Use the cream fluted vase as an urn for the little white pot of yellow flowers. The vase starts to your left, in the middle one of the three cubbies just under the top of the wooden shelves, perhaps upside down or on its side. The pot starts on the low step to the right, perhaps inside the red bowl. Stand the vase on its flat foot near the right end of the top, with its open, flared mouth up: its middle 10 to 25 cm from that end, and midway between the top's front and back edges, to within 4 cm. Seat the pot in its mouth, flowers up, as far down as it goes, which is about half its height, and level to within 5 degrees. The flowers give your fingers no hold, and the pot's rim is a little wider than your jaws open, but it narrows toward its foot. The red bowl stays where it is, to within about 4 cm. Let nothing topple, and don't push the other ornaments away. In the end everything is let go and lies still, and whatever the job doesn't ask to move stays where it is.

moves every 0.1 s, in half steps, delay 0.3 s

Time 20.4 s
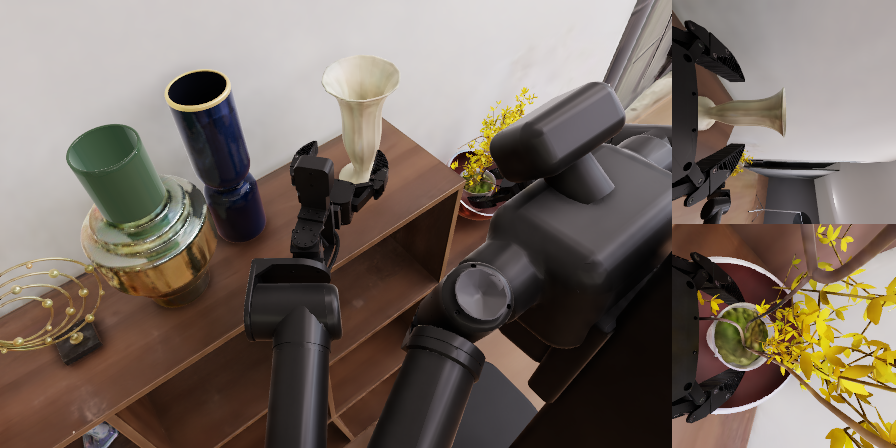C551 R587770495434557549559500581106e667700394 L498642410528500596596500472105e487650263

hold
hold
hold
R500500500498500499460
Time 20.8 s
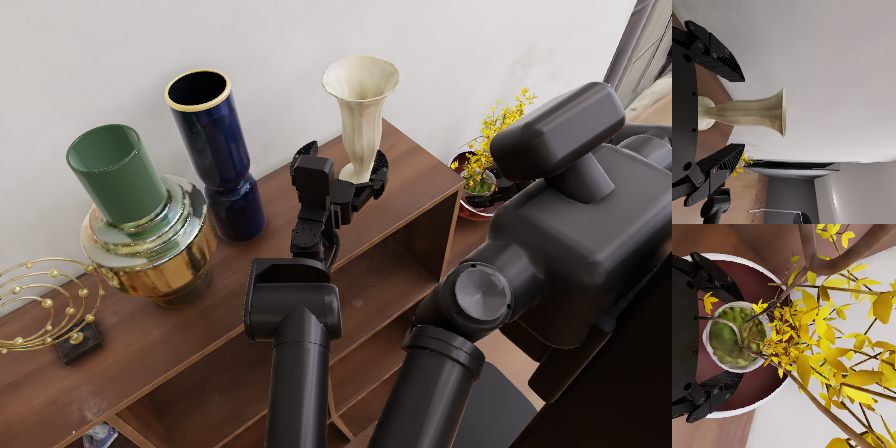C551 R586770495434557549559500581106e667701394 L498642410528500596596500472105e487650263

R500500500498500499460
R497498500500500500460
R497498500502500501460
R497498500502500501460
hold
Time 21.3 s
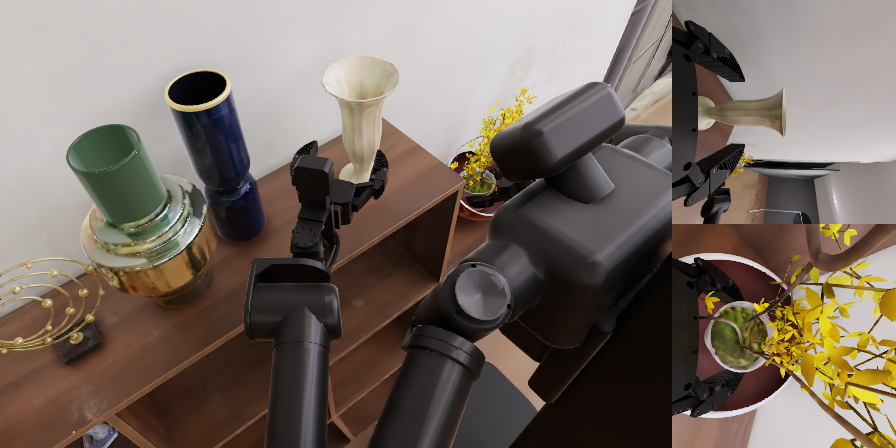C551 R587771495434558548559500581101e666701394 L498642410528500596596500472105e487650263

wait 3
R500450500502498504490
R498400499502498507490
R498374503506494505490
R494376498506490505490
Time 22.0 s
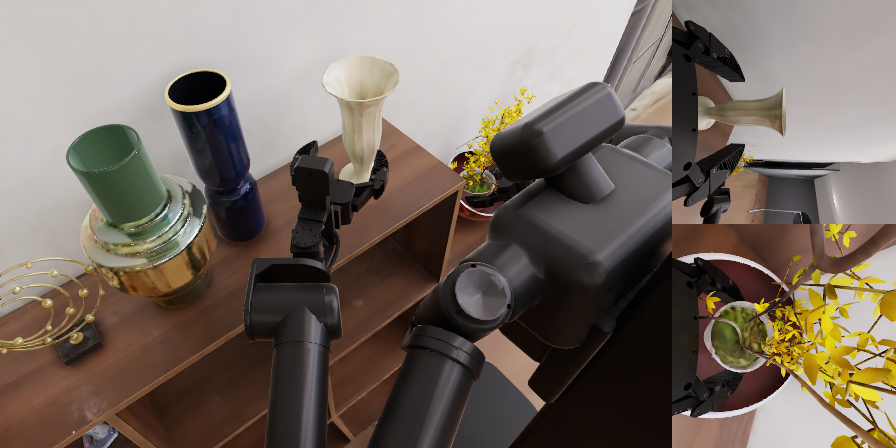C551 R586768494433557548559501581101e668700394 L498642410528500596596500472105e487650263

R482380491505486504490
R471384488504484501490
R455386483504482501490
R448390482503482500490
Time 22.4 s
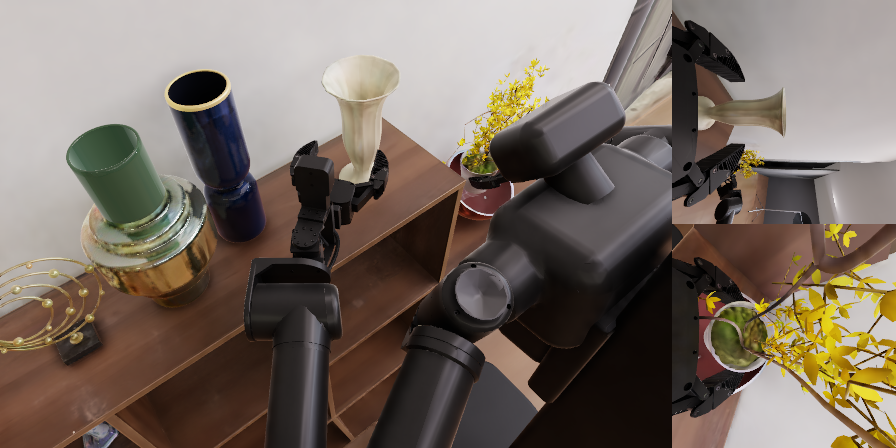C551 R584744493428553544553502585101e674695395 L498642410528500596596500472105e487650263

R439392480504480501490
R436392481504480501490
R434396477503480500490e490484578
R433394478506480502490e484482586
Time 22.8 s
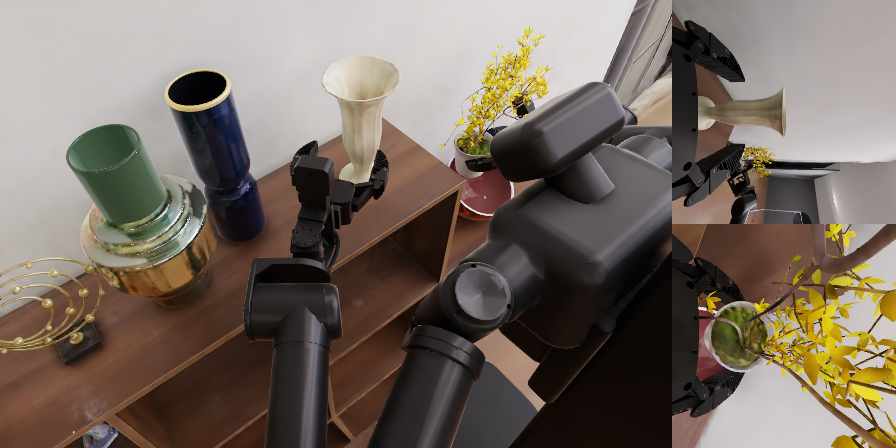C551 R573723488422553535542501591101e676691403 L498642410528500596596500472105e487650263

R436396475506480502490
R438398469504482501490
R441392472504482501490
R444390471504482501490
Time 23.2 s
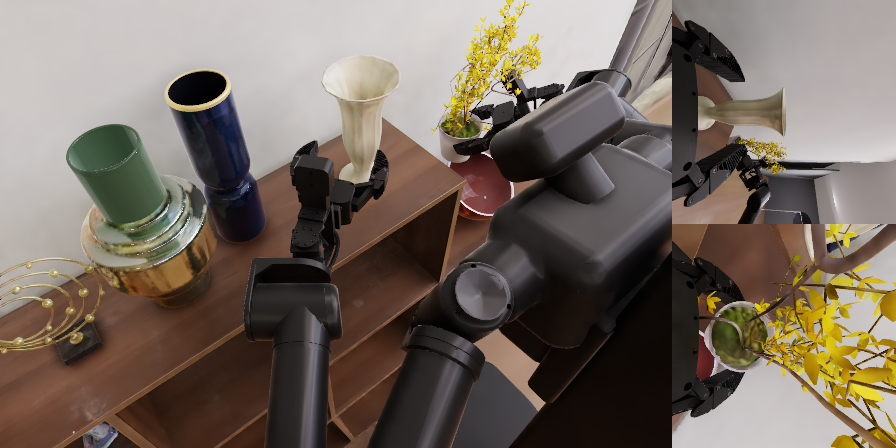C551 R560704481418553523528502596101e671689419 L498642410528500596596500472105e487650263

R448386475506486502490
R451382475506486502490e445440597
R457378471505488504490e456418592
R469384478504492501490
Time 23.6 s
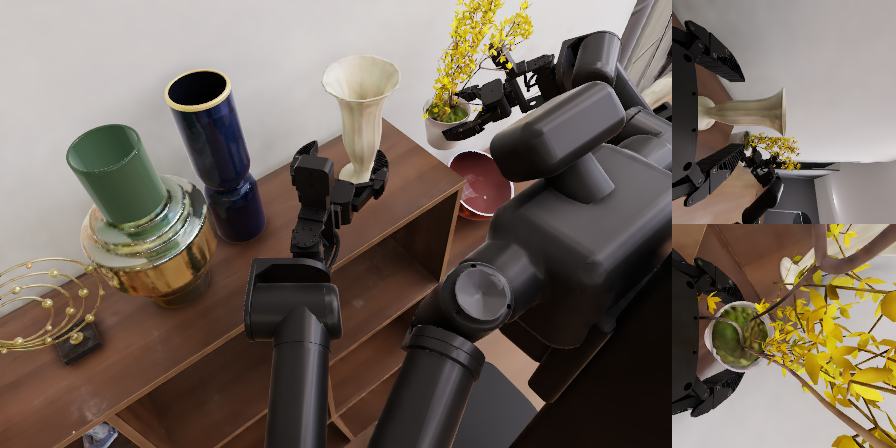C551 R549684473416554512516502599101e661683437 L498642410528500596596500472105e487650263

R473384469502492501490
R477384467502494501490e514370547
R485386468503496502490e527364531
R491390465503498500490
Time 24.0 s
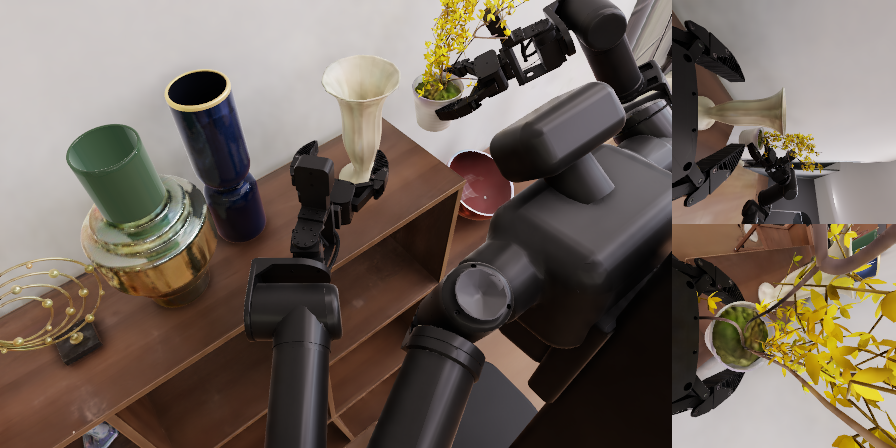C551 R541661464415553504506501600101e653668453 L498642410528500596596500472105e487650263

R492388461503498500490
R491384460503498502490
R488382457503498502490
R483384456503498502490
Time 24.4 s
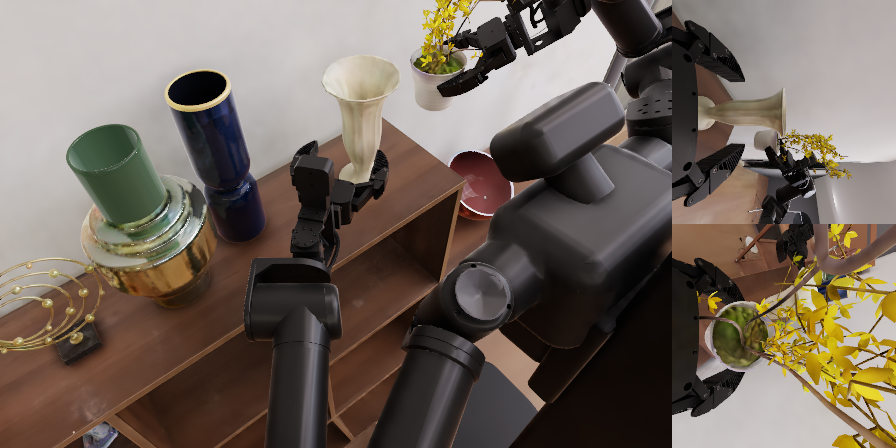C551 R538637453415553501502502600101e651642460 L498642410528500596596500472105e487650263

R473386453502498504490
R464392452
R455422457
R449448465
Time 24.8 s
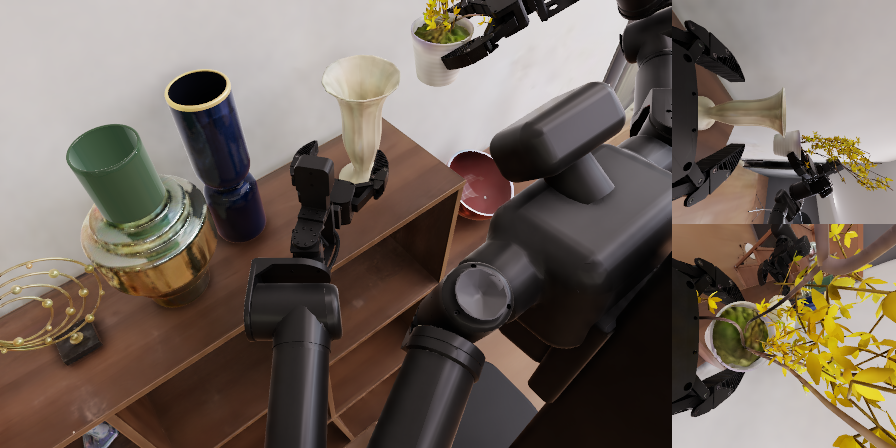C551 R535618444415552500500501600101e644627462 L498642410528500596596500472105e487650263

R445464467
R463474479
R458486485
R441492487500506500490
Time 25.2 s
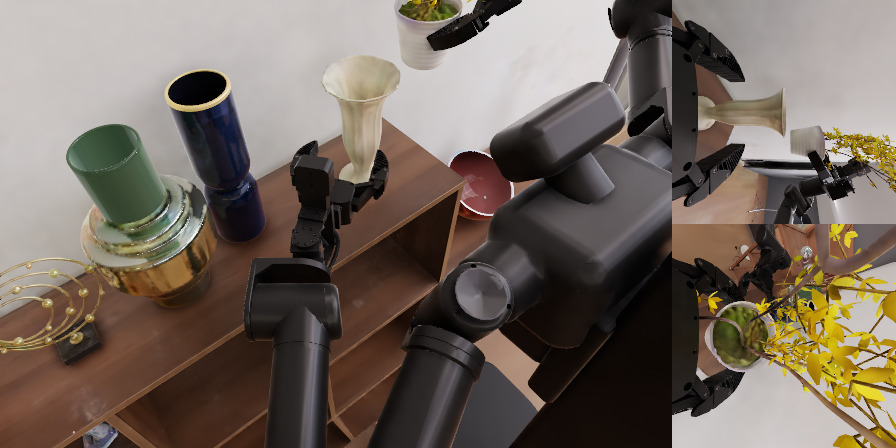C551 R525606435414552500500500600101e634616461 L498642410528500596596500472105e487650263

R434496481e447476494
R453496486
R460498499500504500490
R461500505499506502490
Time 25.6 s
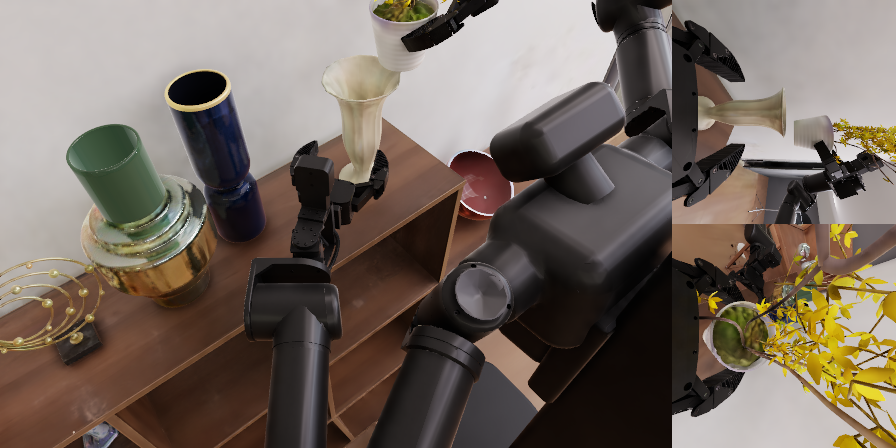C551 R514605431415552502502500600101e625612461 L498642410528500596596500472105e487650263

R465502506
R474502505500504500490
R476500504
R480498502
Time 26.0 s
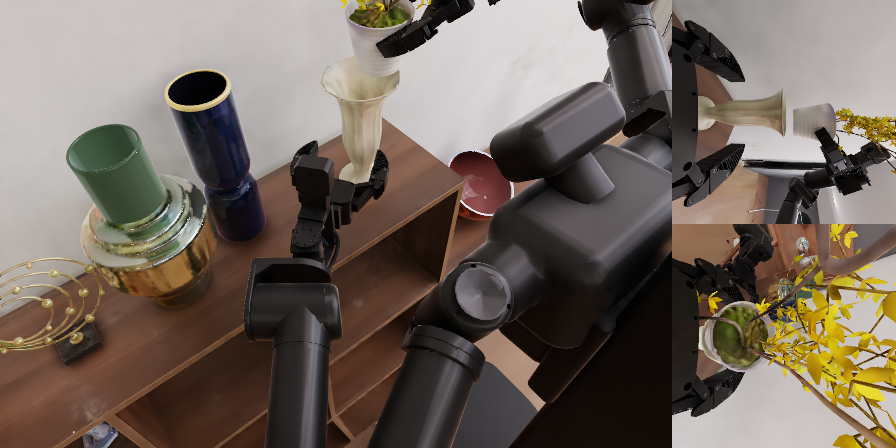C551 R506606431415552504504500600101e619610460 L498642410528500596596500472105e487650263

R484496505499504502490
R486498505
R489498504
R489498504
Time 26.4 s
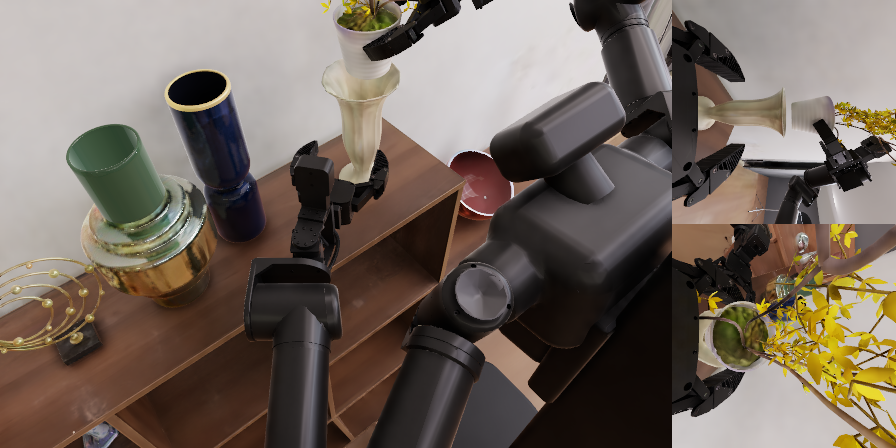C551 R502607431415552505506500600101e615610460 L498642410528500596596500472105e487650263

R488498506
R491498505
R496498505
R498496503
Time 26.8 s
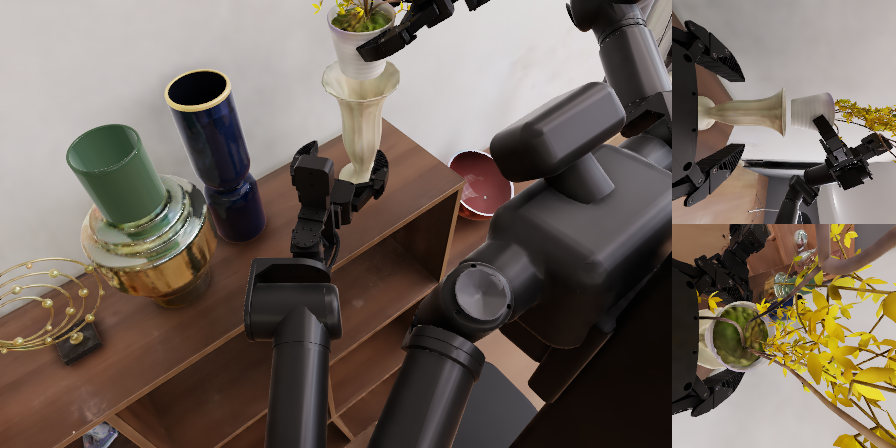C551 R500607431415552506506500600101e614609459 L498642410528500596596500472105e487650263

R499496504
R499496504
R499496504
R500496503
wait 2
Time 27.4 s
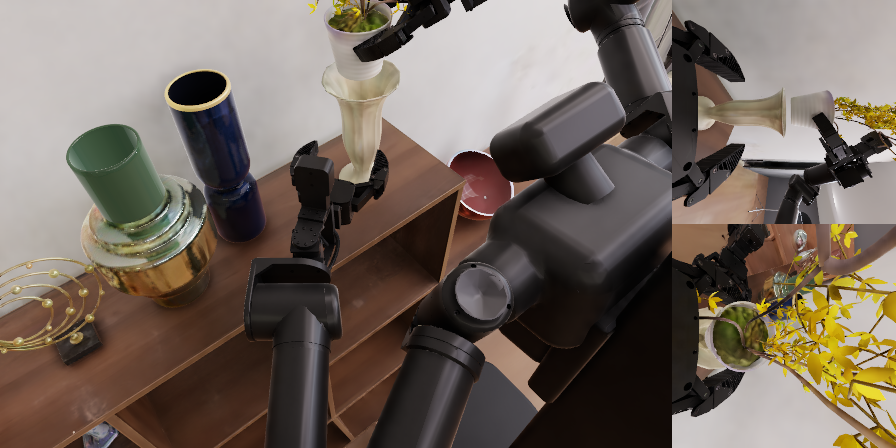C551 R499607432415552506507500600101e613610460 L498642410528500596596500472105e487650263

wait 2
R503528500
R504552501
R504560498
R502548497499500502490
R502528497
R501524498
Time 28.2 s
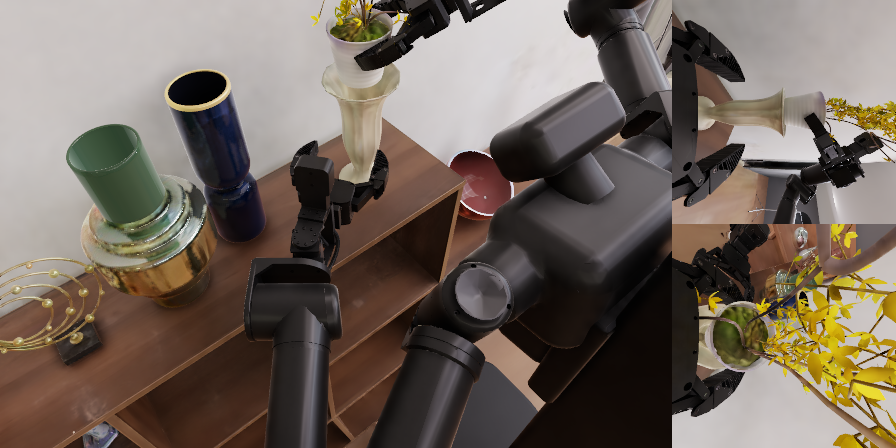C551 R500614432415552506507500600101e615614461 L498642410528500596596500472105e487650263

R498520499
R500522497
R500518497
R501516498
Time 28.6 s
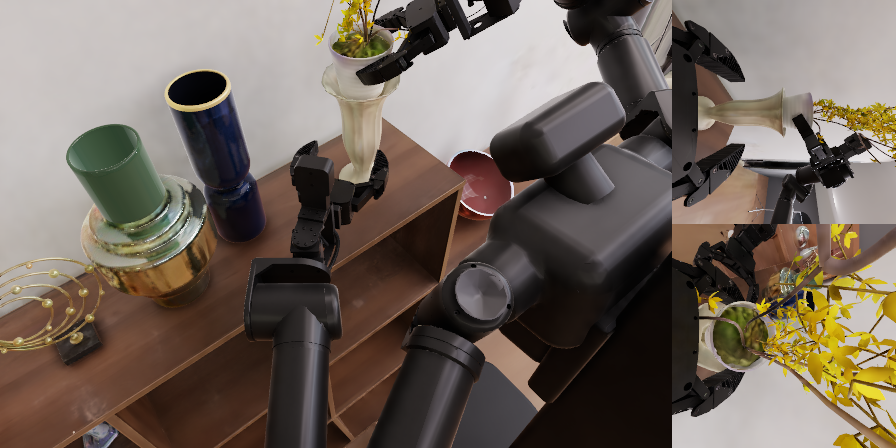C551 R500620432414551506507500600101e616619463 L498642410528500596596500472105e487650263

R500510500
R498510499e493514502
R498510499e493514502
R500514497
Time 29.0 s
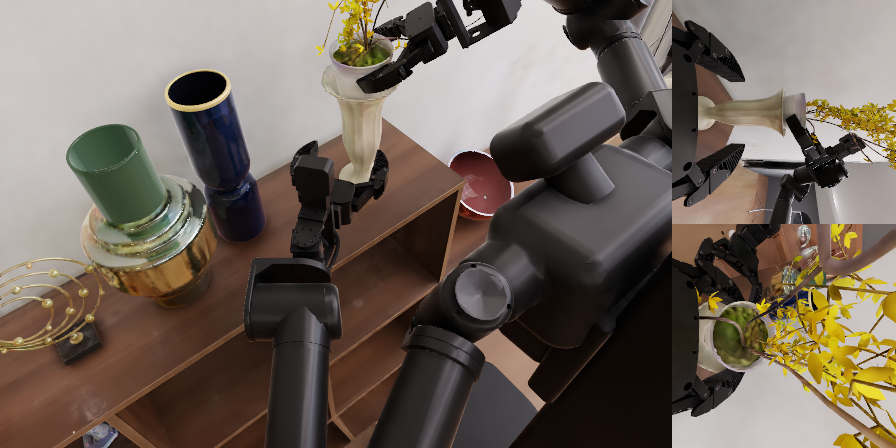C551 R500623432414551506507500600101e617621464 L498642410528500596596500472105e487650263

R501510498
R500508500
R500508500
R500508500
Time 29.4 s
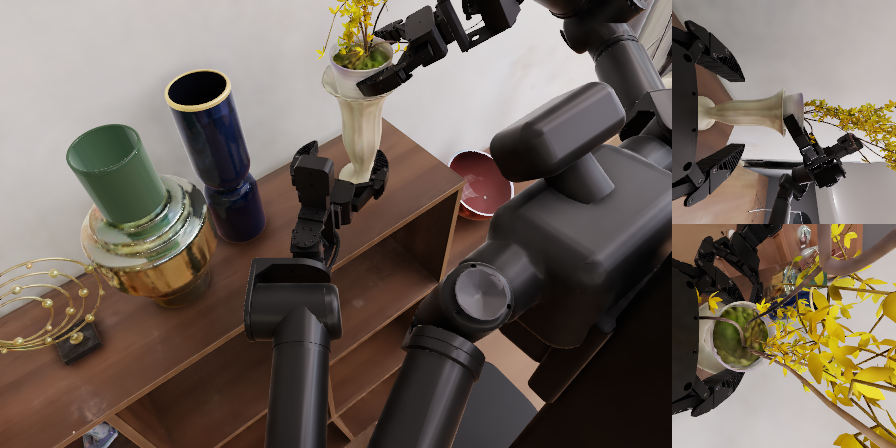C551 R500624432414551506507501600101e616623464 L498642410528500596596500472105e487650263

R500508500
R500508500
R500508500
R500508500
R500508500
R500506500
R500506500
R500508500
R500506500
R500506500
R500506500
R500506500
R500504500501500498514
R500502500501500498505
R500500500
R501490498
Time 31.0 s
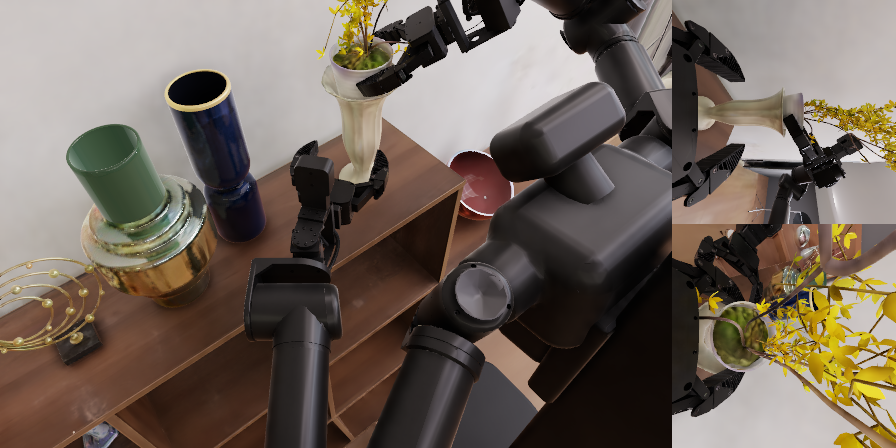C551 R500624432414550506507501600101e617623464 L498642410528500596596500472105e487650263

R510488497
R515484497
R525480497
R531476496
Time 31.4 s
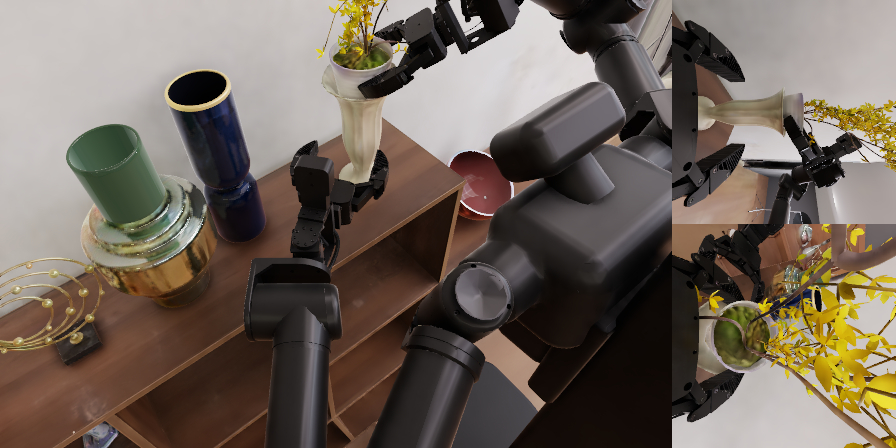C551 R501625432415552506507500600105e617623464 L498642410528500596596500472105e487650263

R549472495
R563468494
R549472495
R549476495
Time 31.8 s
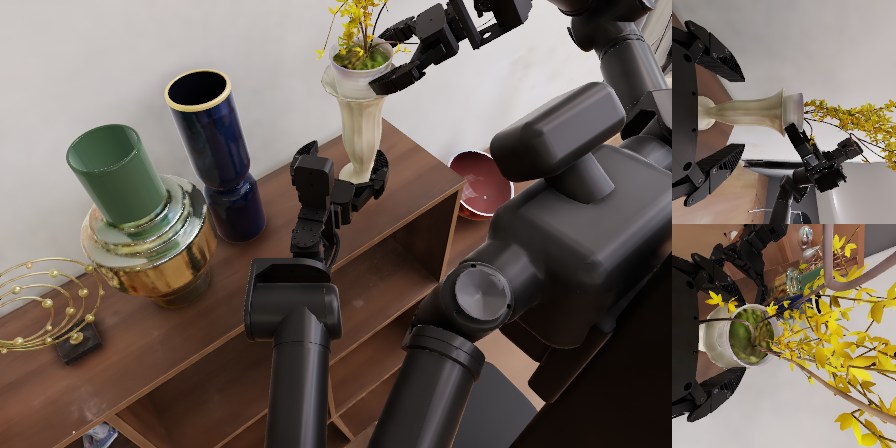C551 R510622431415553506507501600105e623622464 L498642410528500596596500472105e487650263

R562478492
R562474495
R545480494e532502495
R536484495
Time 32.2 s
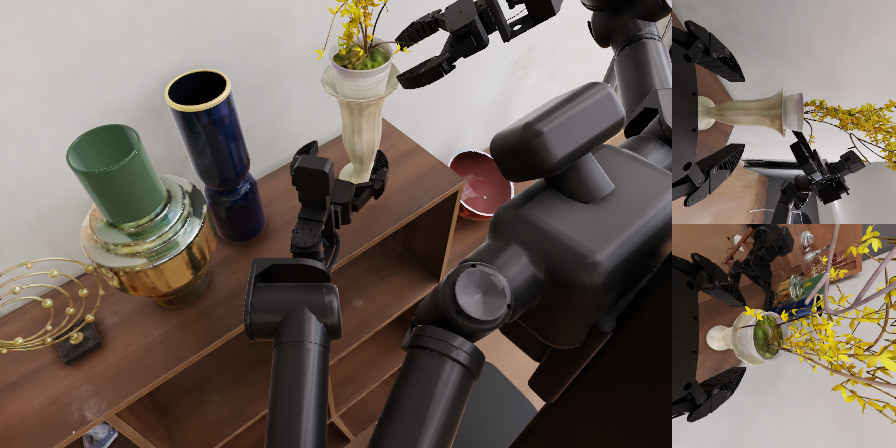C551 R520620431415552506507501600105e631621463 L498642410528500596596500472105e487650263

R533488493
R529488495
R524490496
R521488496
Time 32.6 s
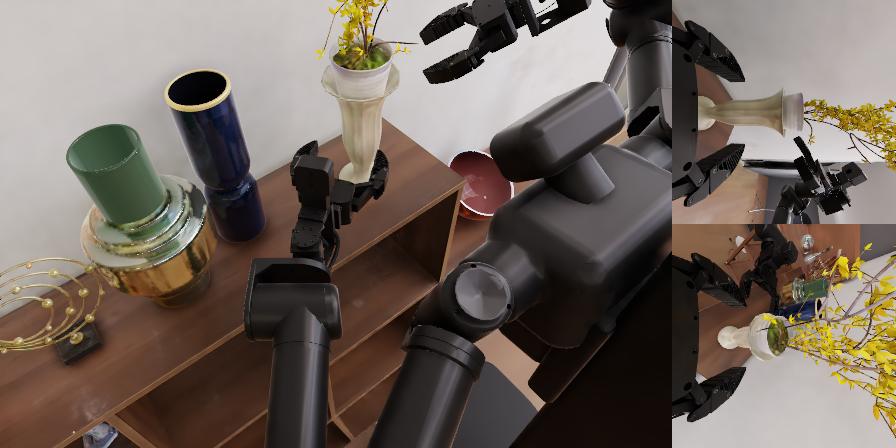C551 R528618430415552506507500600105e639622462 L498642410528500596596500472105e487650263

R516488495
R514488495
R512490494e523488490
R512490494e524488488
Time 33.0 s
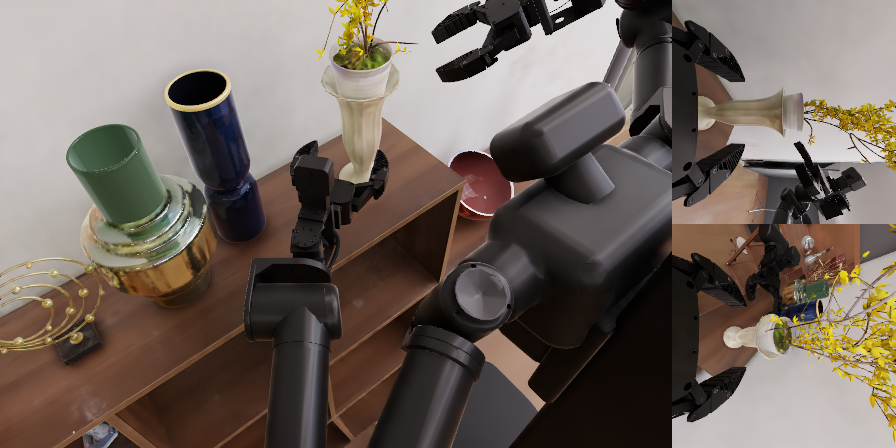C551 R532618430415552506508500600105e644622461 L498642410528500596596500472105e487650263

R514490498
R509490495
R504490495
R501490496
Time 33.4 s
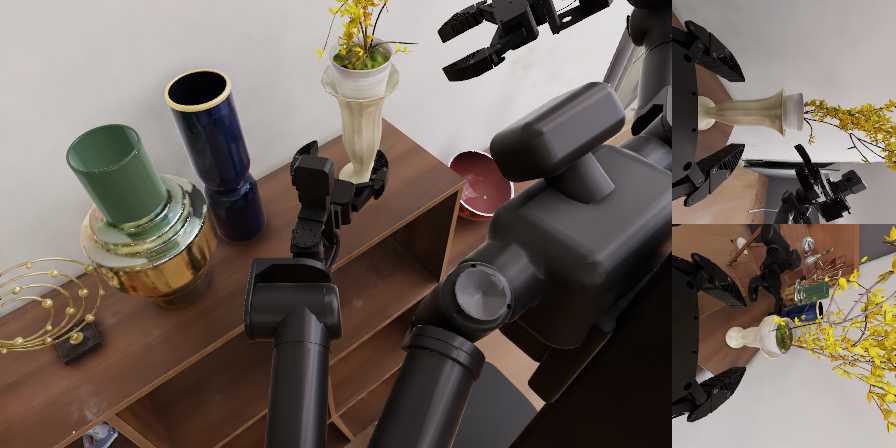C551 R535617430415552506508500600105e646621460 L498642410528500596596500472105e487650263

R502492497
R501492496
R501492496
R500494497
R500496497
hold
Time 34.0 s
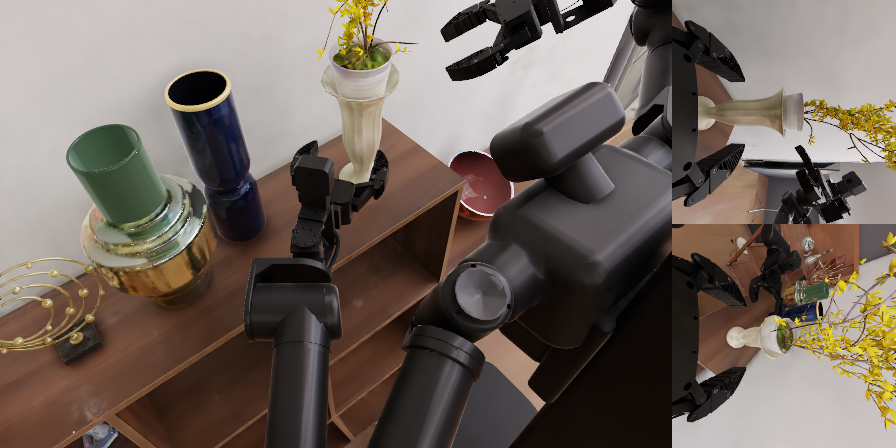C551 R535617430415552506507500600105e647621460 L498642410528500596596500472105e487650263

hold
hold
hold
hold
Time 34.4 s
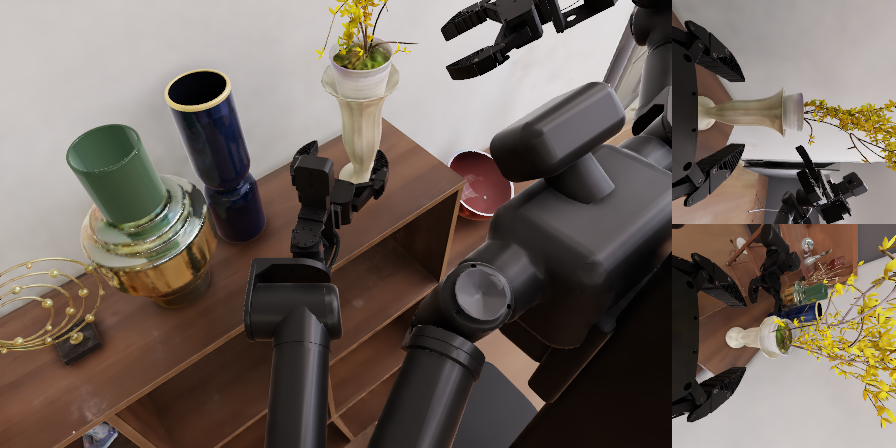C551 R535616429414551506507500600105e647621460 L498642410528500596596500472105e487650263

hold
hold
hold
hold
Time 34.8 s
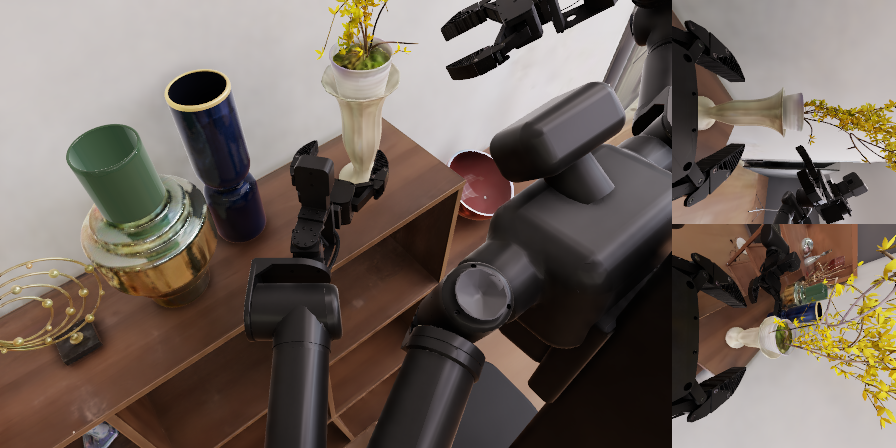C551 R535616429414551506507500600105e647621460 L498642410528500596596500472105e487650263

hold
hold
hold
hold
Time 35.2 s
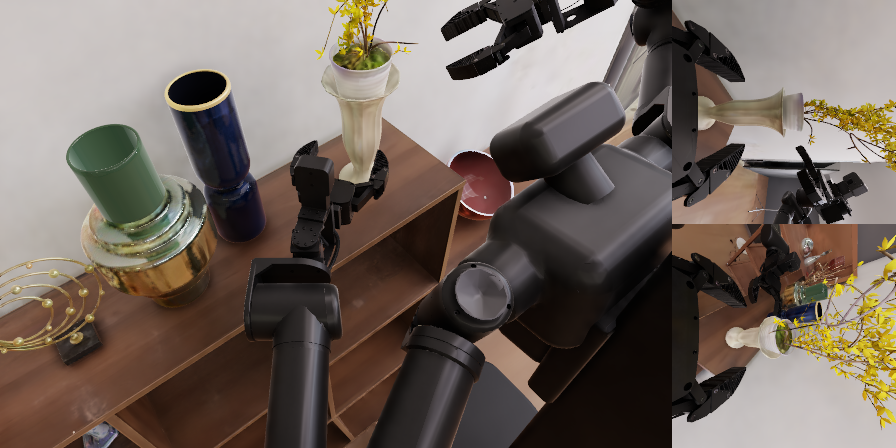C551 R535616429414551506507500600105e647621460 L498642410528500596596500472105e487650263

hold
hold
hold
hold
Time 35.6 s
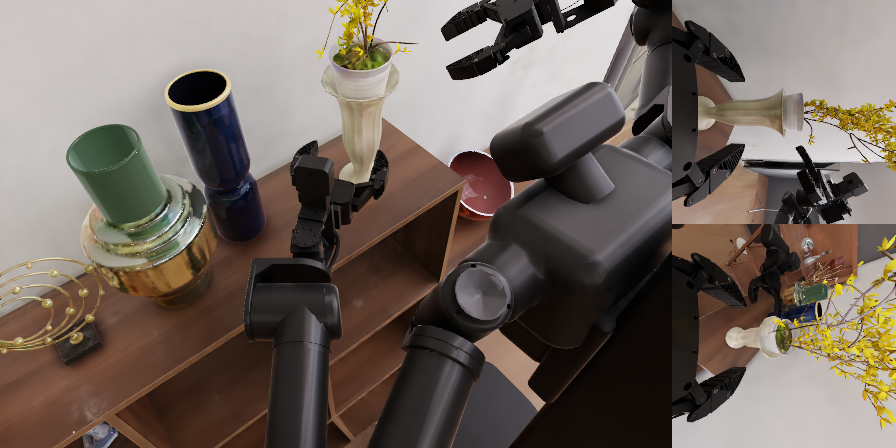C551 R535616429414551506507500600105e647621460 L498642410528500596596500472105e487650263

done
